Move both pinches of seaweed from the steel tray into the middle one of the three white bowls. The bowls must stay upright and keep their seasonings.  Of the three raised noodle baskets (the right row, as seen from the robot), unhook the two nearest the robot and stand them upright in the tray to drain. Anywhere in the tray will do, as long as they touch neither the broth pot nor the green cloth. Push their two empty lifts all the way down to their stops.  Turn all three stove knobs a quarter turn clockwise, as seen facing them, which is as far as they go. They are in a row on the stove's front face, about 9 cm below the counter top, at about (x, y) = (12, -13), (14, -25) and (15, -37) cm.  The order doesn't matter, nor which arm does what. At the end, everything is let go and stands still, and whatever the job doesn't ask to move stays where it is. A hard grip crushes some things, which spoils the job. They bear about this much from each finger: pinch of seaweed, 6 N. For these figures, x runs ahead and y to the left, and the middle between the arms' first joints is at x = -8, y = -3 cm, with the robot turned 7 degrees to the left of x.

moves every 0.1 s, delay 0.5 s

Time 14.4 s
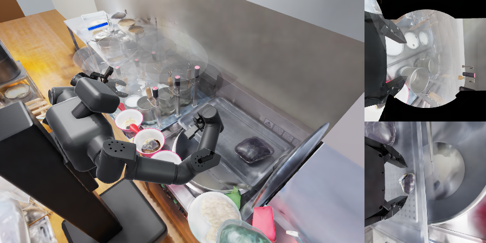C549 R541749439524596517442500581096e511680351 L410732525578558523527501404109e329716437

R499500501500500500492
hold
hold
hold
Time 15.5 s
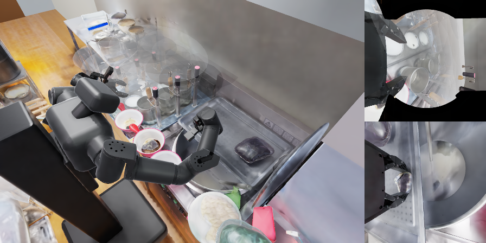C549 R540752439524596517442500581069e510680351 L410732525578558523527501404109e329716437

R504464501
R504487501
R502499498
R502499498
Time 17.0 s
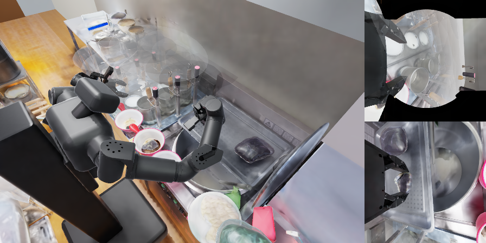C549 R539730439524596517440501580069e512673352 L410732525578558523527501404109e329716437

R375511465493448501500e492495527
R398511451492454500500e492495524
R427509451493464500500e493496519
R459505466495478500500e496497511
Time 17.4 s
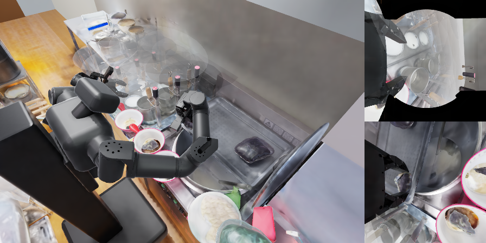C549 R498731447511596525407502536069e511672359 L410732525578558523527501404109e329716437

R484502486498491500500e498498505
R496501497
hold
hold
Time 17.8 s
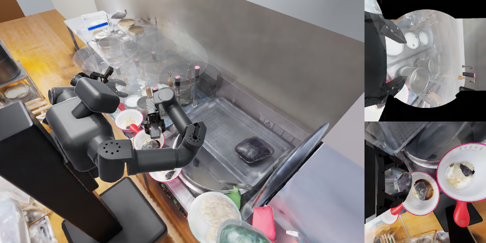C549 R455735430496598517404501472069e508671368 L410732525578558523527501404109e329716437

hold
R499506500
R499512500
R498515499
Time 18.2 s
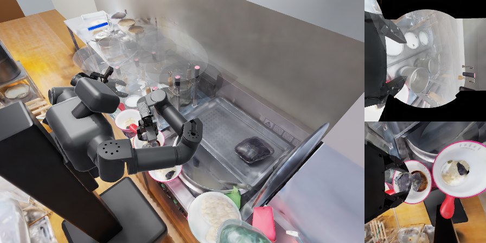C549 R451735426495599515406500465069e508671370 L410732525578558523527501404109e329716437

R498515499
R498509500
R498509500e500500500
R499512501e500501499
R501514500
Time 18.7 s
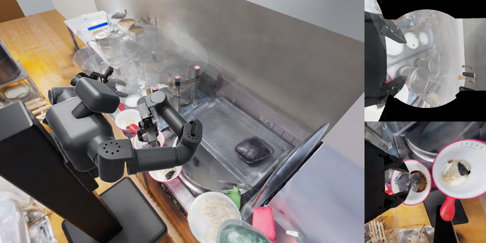C549 R452739426495599515407501464069e507673369 L410732525578558523527501404109e329716437

R499515499
R498510499
R498509499
R499512501e500501499
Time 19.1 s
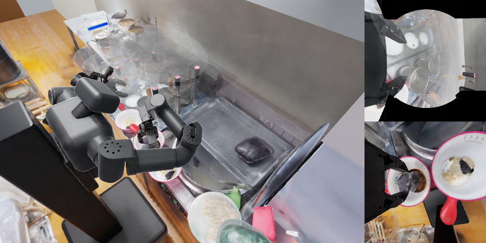C549 R451744426495599515407500464069e506676369 L410732525578558523527501404109e329716437

R498510500500500501515e501497500
R501504500500500500515
R501498500500500500511
R501495500
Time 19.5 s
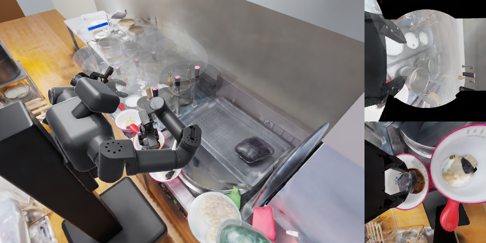C549 R452748426495599515407501464069e506678368 L410732525578558523527501404109e329716437

R501476500
R502460500e509462504
R504453503e509455505
R505453503
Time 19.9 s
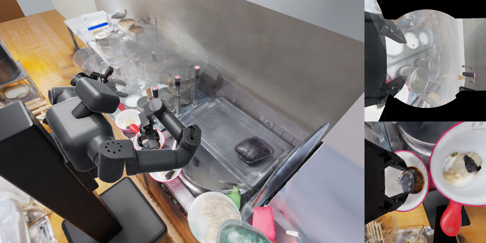C549 R451751426494599515407500464083e506676369 L410732525578558523527501404109e329716437

R503470504500507504500
R501487506498512510500
R500494504496514513500
R499495504496515514500
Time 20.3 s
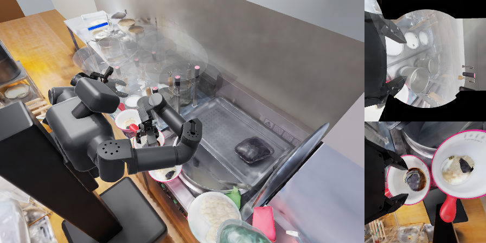C549 R450737425493599514407498464083e508668369 L410732525578558523527501404109e329716437

R499495504497515514500
R498495504497514514500
R498495504496514514495
R499495504496515514495
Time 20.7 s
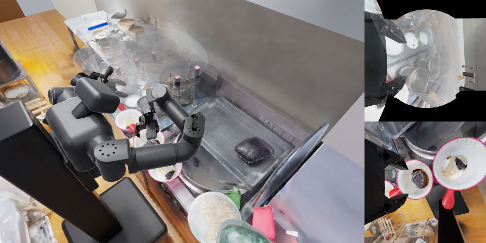C549 R450729427483598512404487476083e511662366 L410732525578558523527501404109e329716437

R499495504497515514495
R499495504497514514500
R499495504496514514500
R499496504496514514500
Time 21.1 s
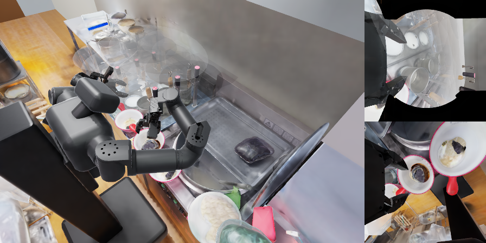C549 R448726428466593512406466496083e513665359 L410732525578558523527501404109e329716437

R499496504496514514500
R499495504496514514500
R499496504496514514500
R498496503496514514500
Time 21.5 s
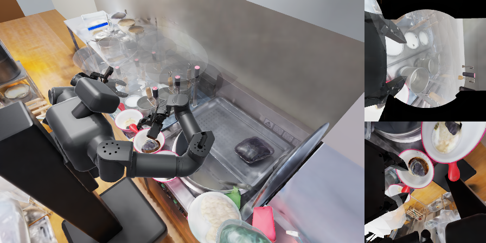C549 R447724430451585516416448516078e514669352 L410732525578558523527501404109e329716437

R498495502496514514494
R499495502496514514494
R499496503496514514494
R498496503496514514500
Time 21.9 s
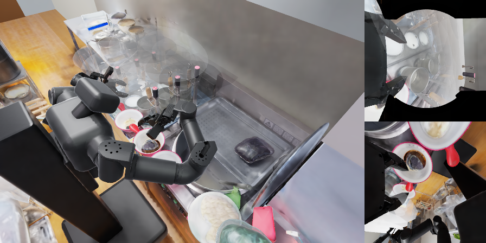C549 R446721432438575523433434535078e514672344 L410732525578558523527501404109e329716437

R498496503496514514500
R498496502496514514500
R498496502496514514500
R499496502496513514500
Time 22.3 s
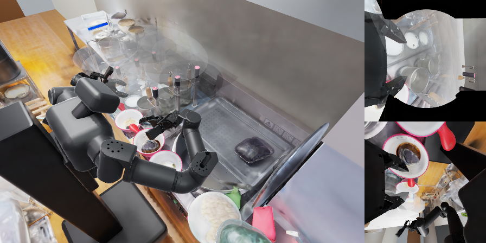C549 R445719433429563533456425550072e513676335 L410732525578558523527501404109e329716437

R499496502496513513500
R499497502496514513500
R498496502496513514495
R498497502496513514495
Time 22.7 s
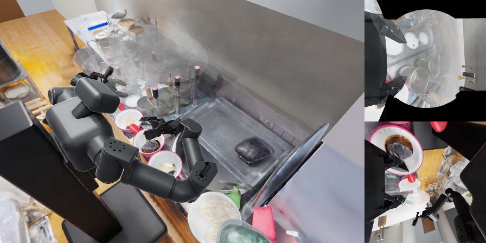C549 R444716435426549545484421560071e511678327 L410732525578558523527501404109e329716437

R497497502496514514495
R497497501495513514500
R497497501495513514500
R498497501496513514500
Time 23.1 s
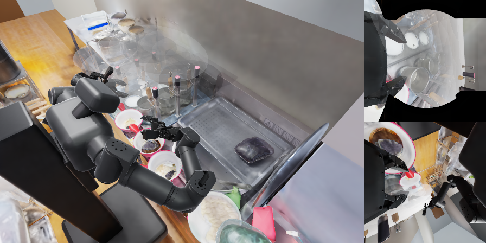C549 R444714437427537557511424564070e509679319 L410732525578558523527501404109e329716437

R497498500496513514500
R497498501495513514500
R496497501495513514495
R497497501496513514495
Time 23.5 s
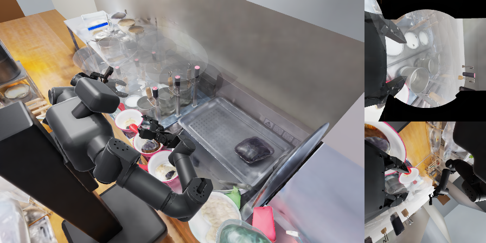C549 R443711439433526570539432562065e506680312 L410732525578558523527501404109e329716437

R497498501496512514495
R497498502495513514500
R497499500497507508500
R496501498
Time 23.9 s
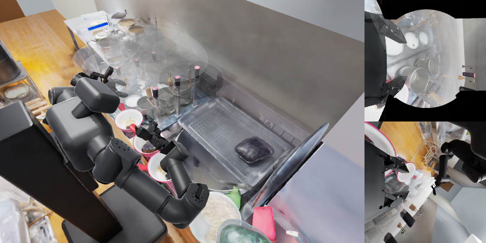C549 R443709440444517581564446555064e504681308 L410732525578558523527501404109e329716437

R500502499
hold
hold
hold
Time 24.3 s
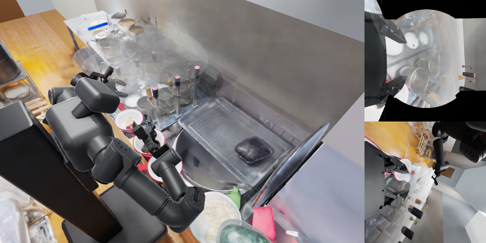C549 R442707441455512588580461546060e503682306 L410732525578558523527501404109e329716437

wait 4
R497500499500500502500e499501500
R490500496498498506500e498504499
R481498491497494511500e495507498
R472493486497491517500e493510497
R467488482496490522500e490513495
R466480479496489527500e487515493
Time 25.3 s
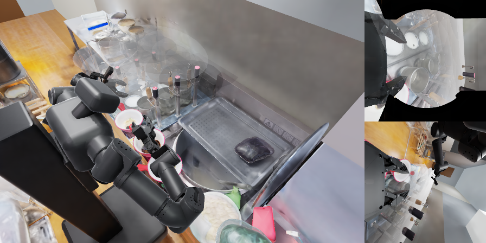C549 R441708440454512588580462546060e502683305 L410732525578558523527501404109e329716437

R470470477498489531500e484517491
R478463476500490534500e480518489
R491456475503491537500e477518487
R507453475505494539500e474517484
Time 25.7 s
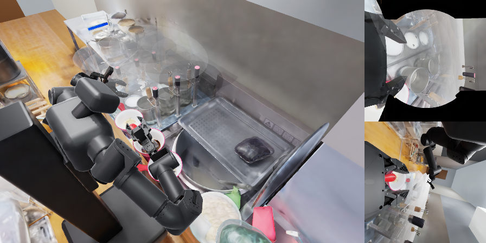C549 R430705434442505581580483558060e499686304 L410732525578558523527501404109e329716437

R525455475507499539500e471514482
R541462474509503538500e469512480
R556474472510508536500e467509478
R566488468509514534500e465505477
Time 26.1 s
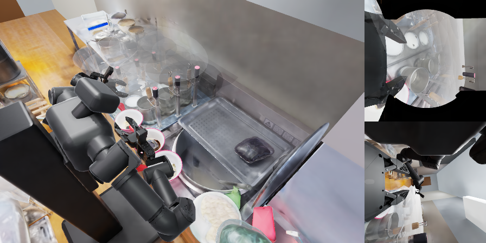C549 R421689423434473570568520571060e492692299 L410732525578558523527501404109e329716437

R568503463508519531500e464501476
R566517457506522526500e463498476
R559528451503524521500e464493476
R550535446499526517500e466489477
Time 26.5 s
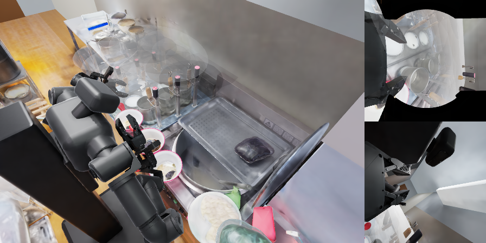C549 R438672412463433564551543575060e480697292 L410732525578558523527501404109e329716437

R538539443496527513500e467486479
R525538443493525510500e469484481
R515535445490523507500e472482482
R507530450488520504500e476481485
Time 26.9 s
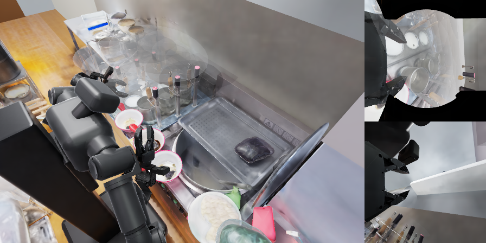C549 R465677394510420560554555564060e466696282 L410732525578558523527501404109e329716437

R500525456488517502500e479482487
R497520463489513502500e482484490
R496515471490510501500e486486492
R496510479492507500500e490489494
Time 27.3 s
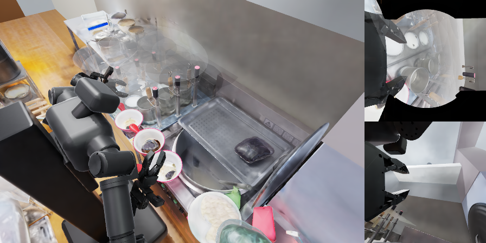C549 R478693367545430556565569533060e453689274 L410732525578558523527501404109e329716437

R497506488495504501500e494494497
R499502495e497498499
hold
hold
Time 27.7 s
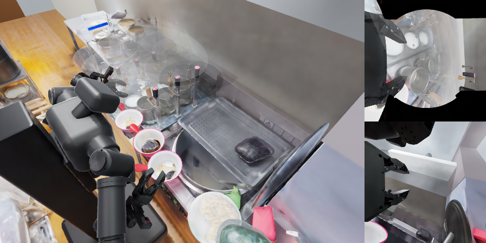C549 R477700354555439557568572513060e448684270 L410732525578558523527501404109e329716437

hold
hold
R502505500e499503501
R502518501497500502500e497506502
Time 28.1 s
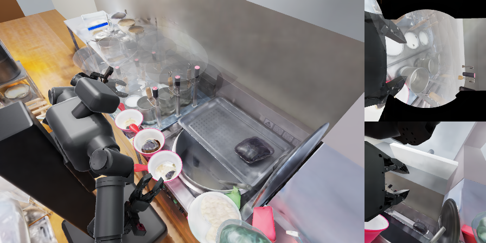C549 R476701351557442558568573507060e446682269 L410732525578558523527501404109e329716437

R504536502494499504500e495511504
R505553501492499506500e494516507
R508566499490500507500e494520510
R511575497489500508500e493523512
R514581494488501509500e494525514
R516584491487503510500e495526516
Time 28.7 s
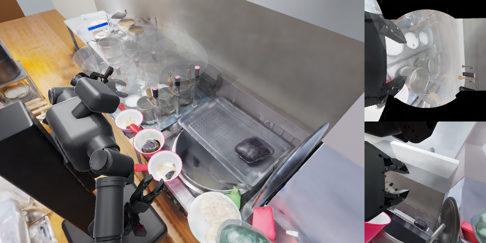C549 R477709351559446560565576504060e445684270 L410732525578558523527501404109e329716437

R518583488487503510500e496526518
R518579485487504510500e497524518
R518571483488505509500e498523518
R516561484490505508500e499520518
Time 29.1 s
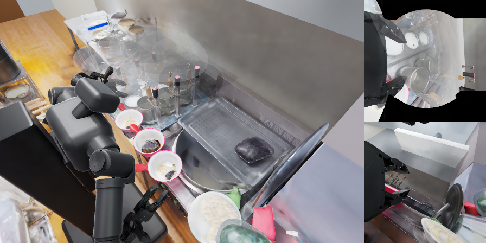C549 R481739349565464567555583491060e442692274 L410732525578558523527501404109e329716437

R515550485492504507500e500516515
R511536489494503505500e500512512
R506521493497502503500e500507507
R502508499e500503503
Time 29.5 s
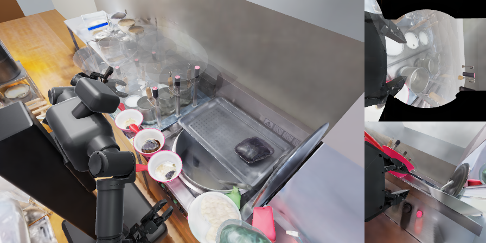C549 R488772343573488567541587471060e441701281 L410732525578558523527501404109e329716437

R501502501
hold
hold
hold
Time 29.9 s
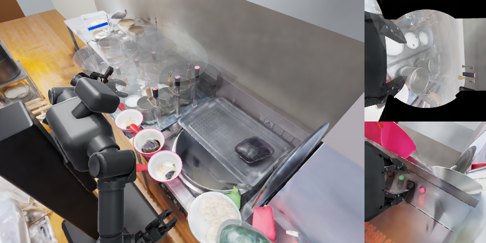C549 R493788337577500564532586462060e440707286 L410732525578558523527501404109e329716437

R504501503
R506500505
R507499506
R507499505
R507499504
R507499504
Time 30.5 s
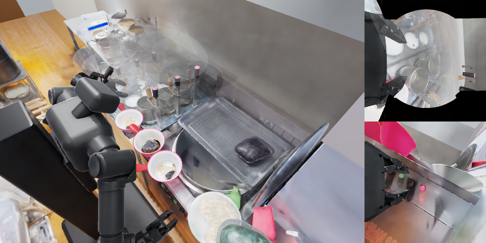C549 R494788337577500564532587462060e441707286 L410732525578558523527501404109e329716437

R506499504
R505499503
R503499502
R503499502
